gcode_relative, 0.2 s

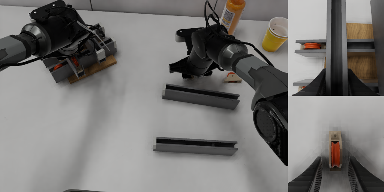R 464 -118 19, 23 4 -97, 22 -98 1, 31. L 458 230 95, 39 34 -86, 64 -77 -2, 21. Camera 25 -23 687, 47 5 -88, 10 -100 0

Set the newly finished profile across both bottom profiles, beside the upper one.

T1 G91 G1 X0.0 Y0.0 Z0.0 A0.0 B0.0 C0.0 S25.7
T2 G91 G1 X0.7 Y0.0 Z2.4 A0.0 B-0.3 C0.0 S0.0
